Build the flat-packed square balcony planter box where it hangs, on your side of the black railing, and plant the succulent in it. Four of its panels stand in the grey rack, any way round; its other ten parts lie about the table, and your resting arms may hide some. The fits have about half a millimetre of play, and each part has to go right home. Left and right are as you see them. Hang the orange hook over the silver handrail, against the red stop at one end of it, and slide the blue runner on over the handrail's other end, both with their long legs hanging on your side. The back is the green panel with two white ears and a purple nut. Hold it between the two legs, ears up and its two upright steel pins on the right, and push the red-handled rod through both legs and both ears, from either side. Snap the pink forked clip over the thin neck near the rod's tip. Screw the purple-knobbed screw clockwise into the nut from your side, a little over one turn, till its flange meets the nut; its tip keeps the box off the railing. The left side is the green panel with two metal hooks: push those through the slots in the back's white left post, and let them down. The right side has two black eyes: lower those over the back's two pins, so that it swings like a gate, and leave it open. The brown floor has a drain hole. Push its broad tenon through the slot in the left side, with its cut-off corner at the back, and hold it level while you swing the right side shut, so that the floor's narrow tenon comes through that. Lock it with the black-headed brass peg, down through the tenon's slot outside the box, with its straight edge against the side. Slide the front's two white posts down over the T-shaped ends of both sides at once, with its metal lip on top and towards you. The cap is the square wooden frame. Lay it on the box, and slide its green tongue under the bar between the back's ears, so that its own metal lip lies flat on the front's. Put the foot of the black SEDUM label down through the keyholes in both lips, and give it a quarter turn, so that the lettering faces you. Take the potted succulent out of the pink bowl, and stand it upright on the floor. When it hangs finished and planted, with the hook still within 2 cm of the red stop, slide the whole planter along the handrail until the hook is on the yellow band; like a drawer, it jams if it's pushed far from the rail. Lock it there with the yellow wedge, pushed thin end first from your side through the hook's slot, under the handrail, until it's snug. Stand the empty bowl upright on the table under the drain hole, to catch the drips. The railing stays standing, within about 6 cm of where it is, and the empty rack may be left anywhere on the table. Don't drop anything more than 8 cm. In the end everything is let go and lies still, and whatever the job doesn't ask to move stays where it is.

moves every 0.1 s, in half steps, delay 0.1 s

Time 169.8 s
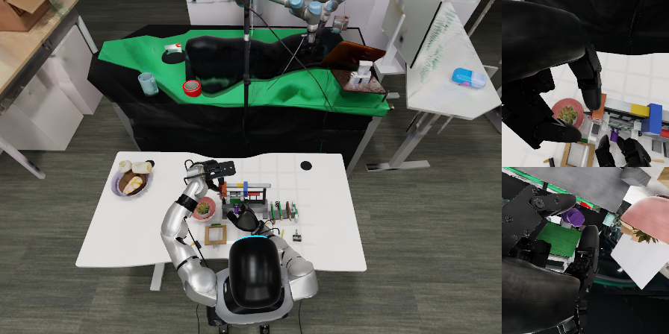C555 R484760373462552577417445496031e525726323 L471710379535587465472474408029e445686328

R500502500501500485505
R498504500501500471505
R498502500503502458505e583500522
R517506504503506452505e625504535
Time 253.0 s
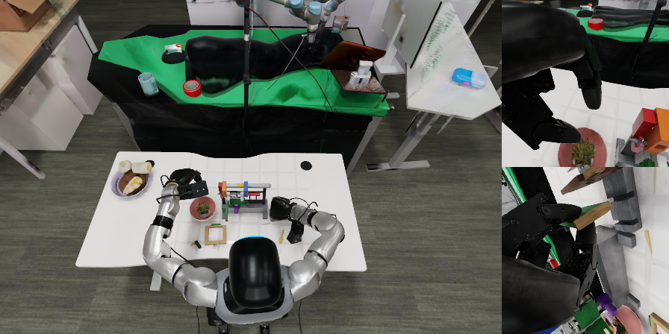C555 R533759377524579556404529500007e564697333 L449719380536593498469510405031e431696314

hold
hold
hold
hold
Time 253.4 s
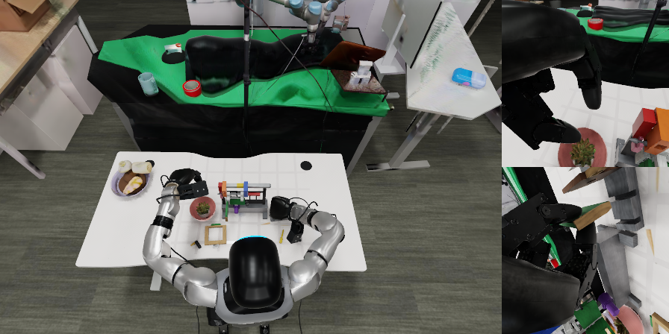C555 R533758377524579556404529500007e564696333 L449719380536593498469510405031e431696314

R501492496499504513498 L527488494509508496487
R500486490495506524498 L555476487519514494487
R497486486494506526498 L558474486519514492492
R494486483492506528498 L565472487522514491500
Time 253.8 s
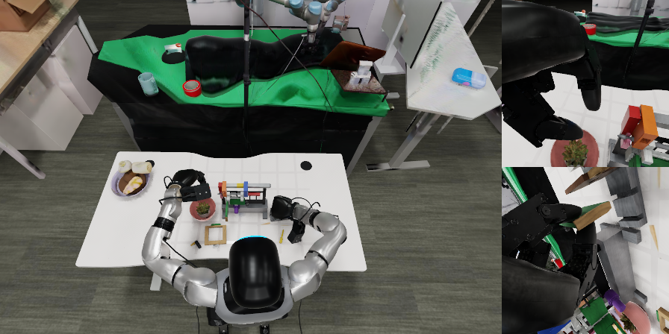C555 R533756376518581555402520502006e566696331 L456717379539592503464518409023e430697313

R492484481491506533498 L569472486524516490500
R494488485492506527498 L558476486521514493500
R492486485490508529498 L563478487522516491500
R492484483491508533498 L571480486524518490500
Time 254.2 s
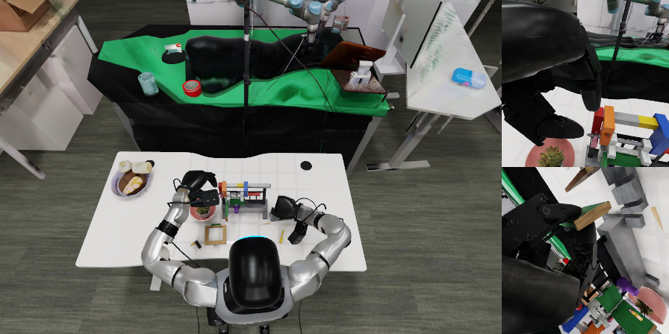C555 R533753374508585552400507505006e569695329 L465714377543590510458530414022e430698312

R494486485492508528498 L559486488521514491500
R492484485492508528498 L559486488523514493500
R490482484491508533498 L567488487525516492500
R493486487492506528498 L557492487521514493500
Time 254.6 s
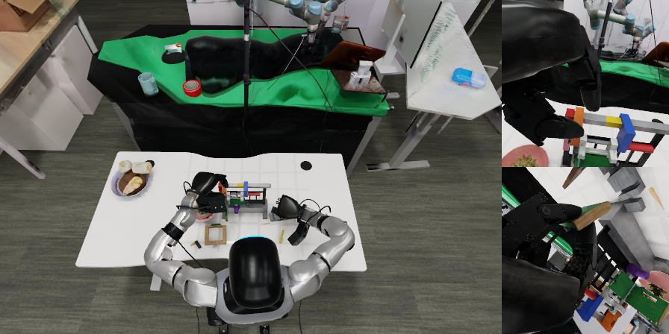C555 R533750372497587549401491510006e571695327 L476711375550585517452543423022e431701312

R493486487491506531498 L558496486521514493500
R493482487491508533498 L566500485523516493500
R495486489492508527498 L558502486519514494500
R493484489492508528498 L558506486521516493500
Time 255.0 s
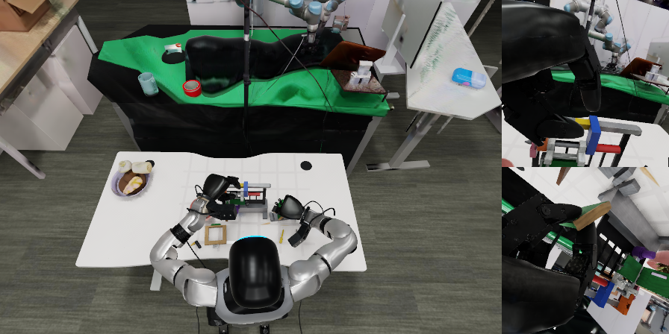C555 R532747370484588545404475515006e572696325 L487710373556579523449556435022e434705314

R491482486492508535498 L568508484523518493500
R495486489492508528498 L558508485519516494500
R493482489493508530498 L556512485521514495500
R491478488490510535498 L566516483523516493500
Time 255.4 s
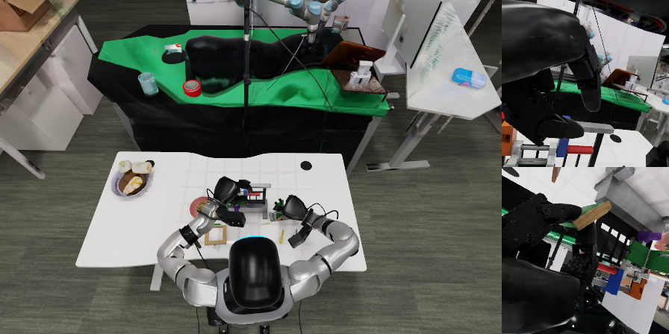C555 R532744369472586543410460520006e574696324 L497710371562573528446566447022e438710316

R494484491492508528498 L554514485517514494500
R492484492493508530498 L525510492508506500500
R491482490492508535498 L505506497
R491476488489510542498 L505504497
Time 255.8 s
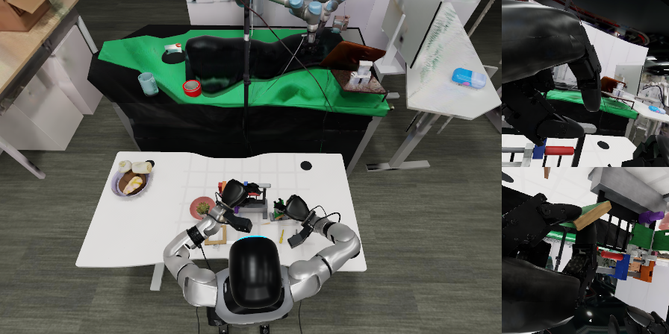C555 R531741368459581542419447525006e575697322 L504712369566569530445571456022e441712318

R491474490488510544498 L505502497
R489472490488512544498 L505504497
R489474490488512544498e507520484 L505502497
R488474491490512543498e507522484 L503502497
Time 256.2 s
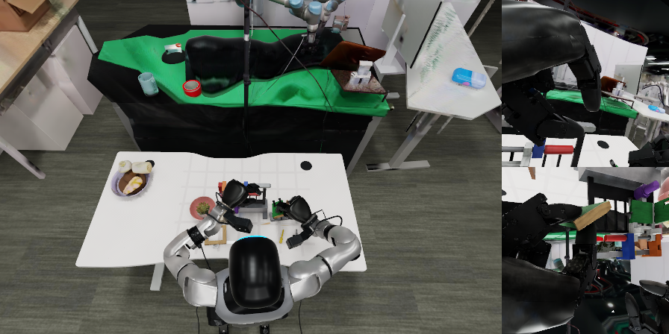C555 R529736366442571540438430535006e575699321 L505712369566569530445571457022e442712318

R488470494491510543498
R485464497492510545498
R484470493490510545498
R484474493488512544498
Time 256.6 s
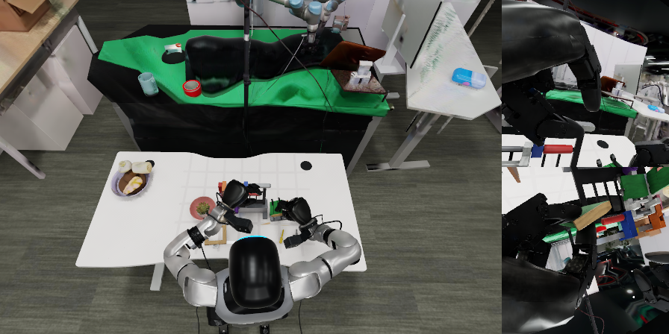C555 R528732365430559541456420541006e576701319 L505712369566569530445571457022e442713318

R484474493488512544498
R486474493488510544498e500530484
R486474493488510546498e500536482
R485470497490510545498
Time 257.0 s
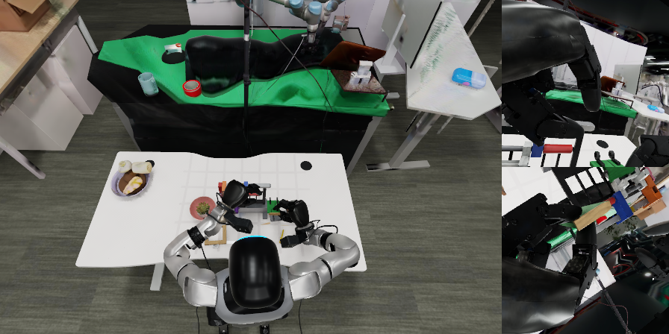C555 R526728364421543543480415549006e576705318 L505712369566569530445571457022e442713318

R482464502492510545498
R484470500491510543498
R485474497490510543498
R485478497489510542498e491540479
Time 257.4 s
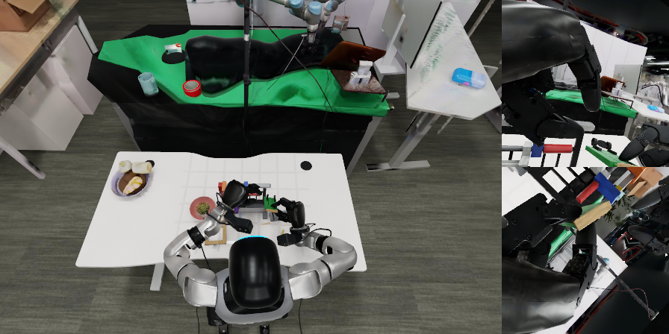C555 R524723365415524546504415553006e574710317 L505712369566569530445571457022e442713318

R487480497490508535498e490544476
R490478500493508530498
R490474502496506526498
R489482498493506524498
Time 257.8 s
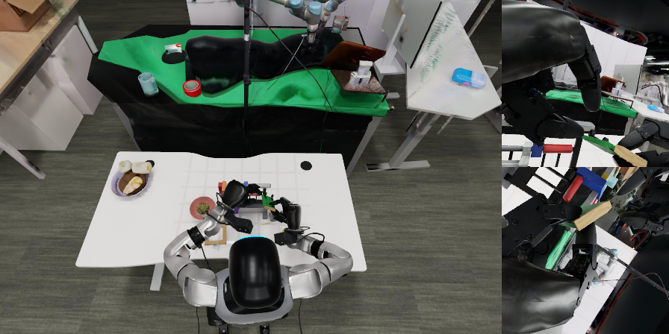C555 R522720365414510550524421556006e573716314 L505712369566569530445571457022e442713318

R489486498493506524498e486532483
R491490496493504522498e485536479
R495492497497502515498
R497490497501500506498
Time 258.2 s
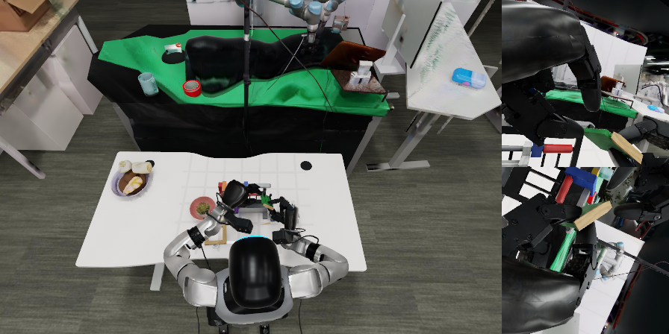C555 R521719366416501554536427558006e570720312 L505712369566569530445571457022e442713318

R495496495
R494500493
R494500491
R494500493
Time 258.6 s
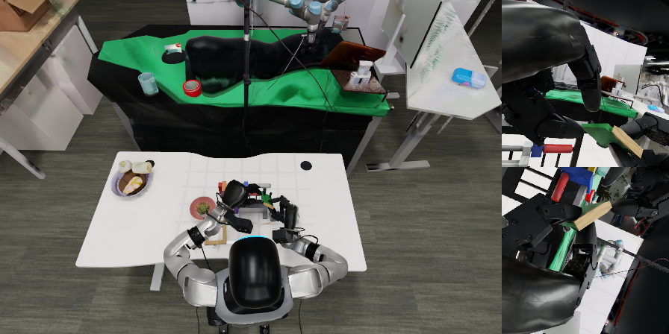C555 R520718366416500554537427557006e570720312 L505712369566569530445571457022e442713318

R497500497
hold
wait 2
L509508504500500498500
L518516506497500497500
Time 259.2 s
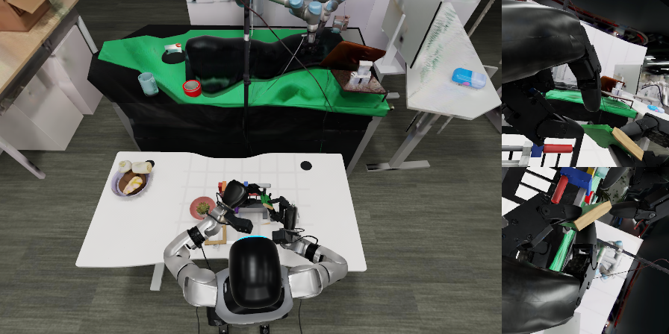C555 R520718365415499553537427558006e570721312 L505712369566569530445571457022e442713318

L521522512
L517522510
L512516507
L510510508
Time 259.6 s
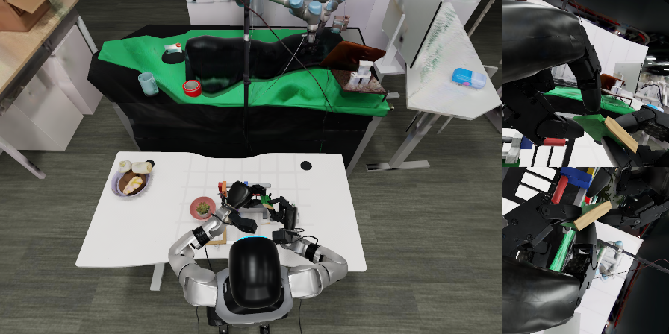C555 R520718365415499553537427558006e570721312 L509716370567568529446572455022e445715319

L510508508
L510508508
L510508506
L512508506
